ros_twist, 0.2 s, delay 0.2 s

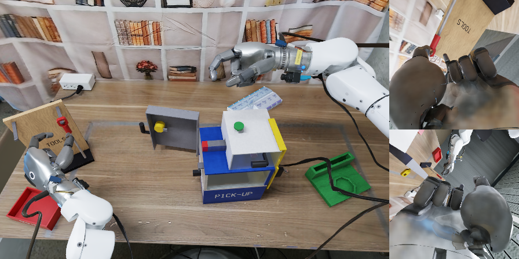R 538 5 426, -73 64 -24, -68 -70 20, 32, tips -56 -136 238, -53 -176 237, -21 -135 138, -1 -137 134, 13 -143 127. L 532 451 225, 94 1 -34, -1 100 -1, 38, tips -66 142 219, -66 190 219, -33 154 123, -15 157 118, 1 164 112. Camera 107 65 789, 63 0 -78, 0 -100 0

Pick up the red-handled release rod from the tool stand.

right_twist: {linear: {x: 0.000, y: 0.000, z: 0.000}, angular: {x: 0.00, y: 0.00, z: 0.00}}
right_gripper: {position: 0.034}
right_thumb: {thumb_x: 0.000, thumb_y: 0.000, thumb_z: 0.000}
right_index: {index_x: 0.000, index_y: 0.000, index_z: 0.000}
right_middle: {middle_x: 0.000, middle_y: 0.000, middle_z: 0.000}
right_ring: {ring_x: 0.000, ring_y: 0.000, ring_z: 0.000}
right_little: {little_x: 0.000, little_y: 0.000, little_z: 0.000}
left_twist: {linear: {x: 0.075, y: 0.002, z: -0.025}, angular: {x: 0.01, y: 0.00, z: 0.01}}
left_gripper: {position: 0.039}
left_thumb: {thumb_x: 0.000, thumb_y: 0.000, thumb_z: 0.000}
left_index: {index_x: 0.000, index_y: 0.000, index_z: 0.000}
left_middle: {middle_x: 0.000, middle_y: 0.000, middle_z: 0.000}
left_ring: {ring_x: 0.000, ring_y: 0.000, ring_z: 0.000}
left_little: {little_x: 0.000, little_y: 0.000, little_z: 0.000}
